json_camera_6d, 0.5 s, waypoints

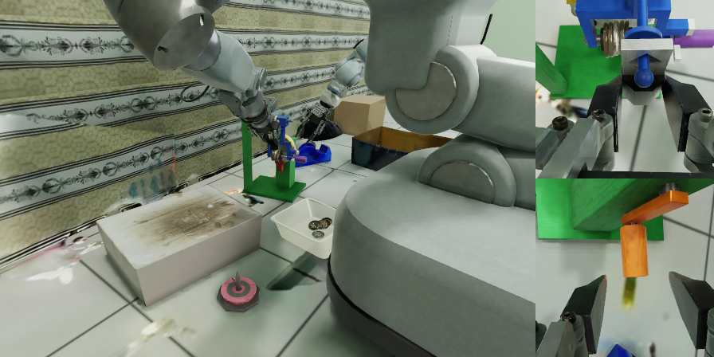R 128 -149 1214, -57 79 22, -79 -60 12, 45. L 18 -108 972, 29 39 87, 91 16 -38, 26. Camera 518, 0 -92 -40
{"right": {"position": [0.128, -0.149, 1.214], "rotation": [-0.227, 0.102, -0.969, -0.791, -0.599, 0.122], "gripper": 0.045}, "left": {"position": [0.018, -0.108, 0.972], "rotation": [0.285, -0.907, 0.309, 0.912, 0.158, -0.377], "gripper": 0.026}}

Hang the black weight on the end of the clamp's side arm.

{"right": {"position": [0.103, -0.115, 1.222], "rotation": [-0.234, 0.102, -0.967, -0.788, -0.602, 0.127], "gripper": 0.045}, "left": {"position": [0.018, -0.105, 0.975], "rotation": [0.286, -0.907, 0.309, 0.913, 0.159, -0.376], "gripper": 0.013}}
